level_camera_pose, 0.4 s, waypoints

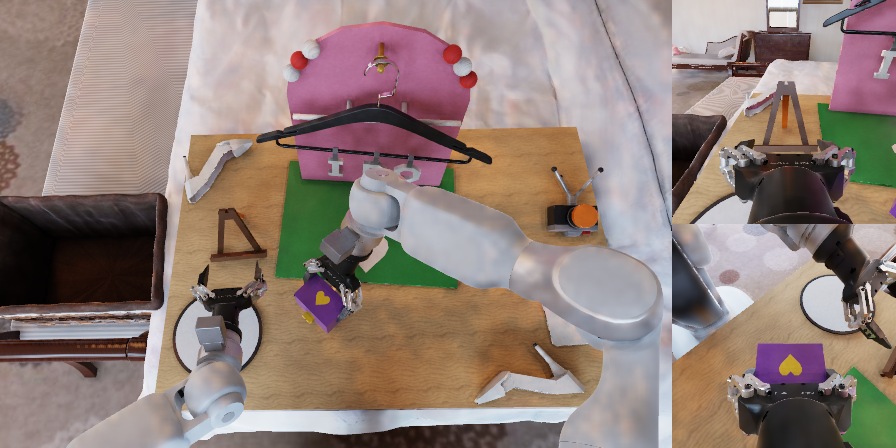R -53 935 242, -35 86 -36, -71 1 71, 92. L -237 924 329, -7 42 91, 100 0 8, 101. Camera 1077, -2 91 41, 100 2 0
R487734311465586464429501571092 L441731332493542591600500508101

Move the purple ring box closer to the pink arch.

R486734311464586464429500570080
